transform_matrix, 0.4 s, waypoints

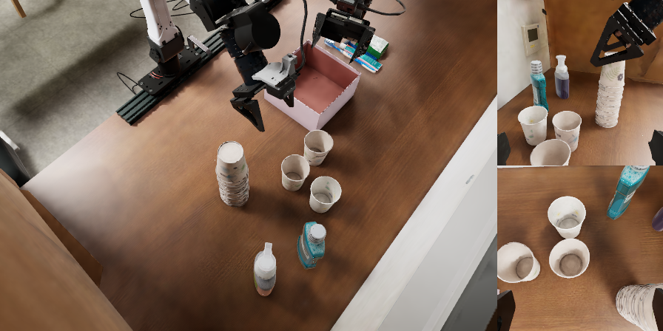R 419 -294 250, 64 -9 -76, -7 -100 5, 86. L 407 -69 250, 25 -97 -1, -97 -25 2, 91. Camera 665 -661 871, -30 35 -89, 76 65 0
right matrix: 0.763 -0.071 0.642 0.419 -0.019 -0.996 -0.088 -0.294 0.646 0.055 -0.761 0.250; gripper: 0.086
left matrix: 0.023 -0.969 0.246 0.407 -0.009 -0.247 -0.969 -0.069 1.000 0.020 -0.015 0.250; gripper: 0.091

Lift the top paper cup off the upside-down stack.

right matrix: 0.579 -0.224 0.784 0.344 -0.130 -0.975 -0.182 -0.390 0.805 0.004 -0.594 0.261; gripper: 0.085
left gripper: 0.092
